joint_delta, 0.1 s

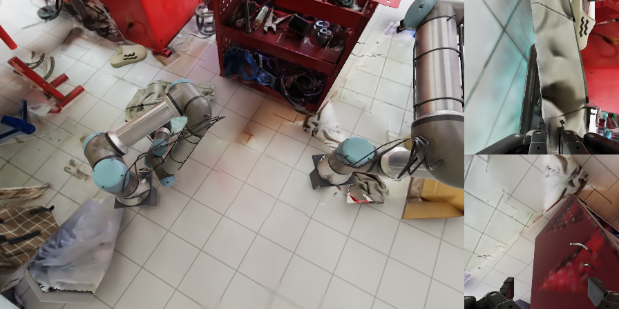R joints -108 -66 -107 -69 99 -17, 376 -688 622, 49 1 -87, -2 100 0, 88. L joints 30 -6 141 -272 -40 54, 463 346 89, 90 -2 -44, 44 0 90, 14. Camera -309 30 1194, 40 -3 -92, -10 -99 -1

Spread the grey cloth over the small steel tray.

R500500500500500500501 L500501500500500500487
